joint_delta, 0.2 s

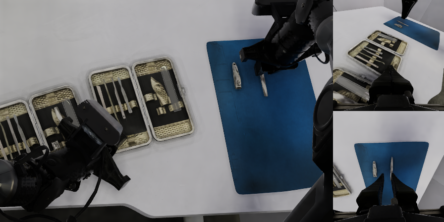R joints -18 117 -77 -2 54 -20, 375 -408 48, 1 -1 -100, 9 -100 1, 19. L joints -66 125 -57 -24 -27 9, 243 -134 18, 46 -64 -61, -76 -64 11, 0. Camera 2 -13 851, 32 -23 -92, -6 -97 22

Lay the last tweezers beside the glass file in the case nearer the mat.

R487507487507503486501 L501503502494510501500
